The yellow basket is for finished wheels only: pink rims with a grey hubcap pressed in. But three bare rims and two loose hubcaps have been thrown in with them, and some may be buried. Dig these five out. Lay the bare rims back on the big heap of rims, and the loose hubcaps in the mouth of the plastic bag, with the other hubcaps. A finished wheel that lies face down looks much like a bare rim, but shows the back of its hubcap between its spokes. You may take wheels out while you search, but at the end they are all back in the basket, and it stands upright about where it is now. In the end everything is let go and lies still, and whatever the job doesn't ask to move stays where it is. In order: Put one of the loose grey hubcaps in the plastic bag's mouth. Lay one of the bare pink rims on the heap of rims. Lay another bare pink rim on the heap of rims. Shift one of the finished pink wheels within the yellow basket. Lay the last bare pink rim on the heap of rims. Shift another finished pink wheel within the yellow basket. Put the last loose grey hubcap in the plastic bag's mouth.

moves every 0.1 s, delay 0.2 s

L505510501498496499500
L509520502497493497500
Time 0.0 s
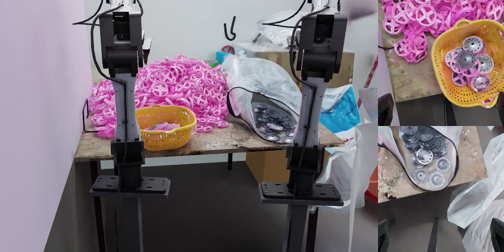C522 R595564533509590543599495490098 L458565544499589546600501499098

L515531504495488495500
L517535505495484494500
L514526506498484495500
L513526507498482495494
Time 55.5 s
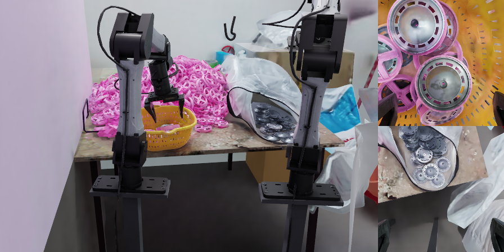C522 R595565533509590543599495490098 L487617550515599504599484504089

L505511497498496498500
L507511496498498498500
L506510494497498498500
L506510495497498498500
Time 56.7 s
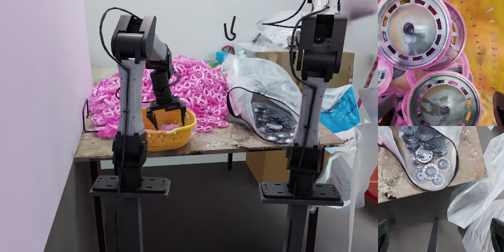C522 R595565533509590543599495490098 L489624551516599505598483508089

L501503493497500499500
L500503493497500499500
L501503493497500499500
L501503493497500499500
L501503493497500499500
L501503493497500499500
L500503493497500499500
L500503494497500499500
L501502496
L500501497
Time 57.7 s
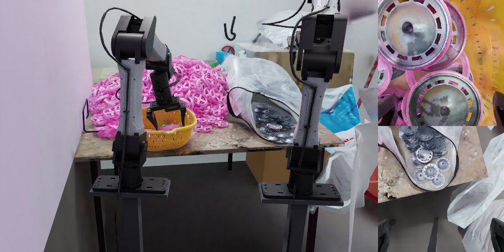C522 R595565533509590543599495490098 L489624551517599504598483507089

L500501497
L500501498
L500501498
L500501498
L500501498
L500501498
L500501498
L500501498
L500501498
hold
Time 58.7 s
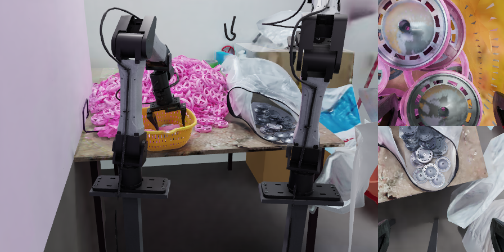C522 R595565533509590543599495490098 L489625551517598504598482507089

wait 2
L500500498499500500469
L500500499499500500469
L499500499499500500483
L499500499500500500495
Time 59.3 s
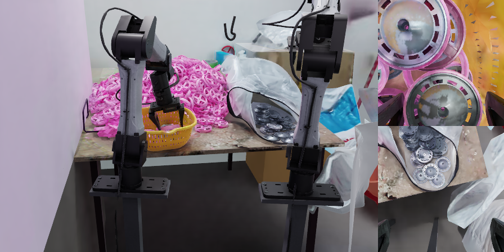C522 R595565533509590543599495490098 L489625550518598504598482507075

L500500499500500500495
L500500499500500500495
L494492497499501501505
L489483495499502501500
L485481492499509503500
L482479492499514505500
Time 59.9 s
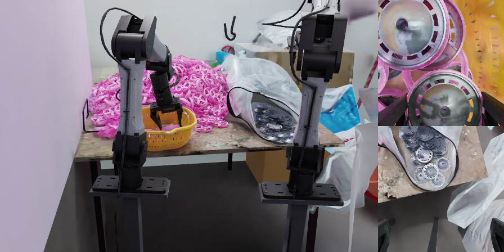C522 R595565533509590543599495490098 L489625550517598503598482507064

L482480493501520507500
L482482495501523508500
L481485494501525509500
L481487495501525510500
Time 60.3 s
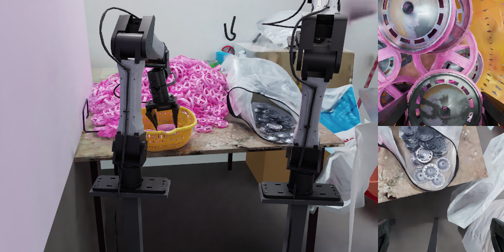C522 R595565533509590543599495490098 L485623546514599496599486494064

L481489495501525510500
L481490495501526510500
L482490496500526510500
L482490496500526510500
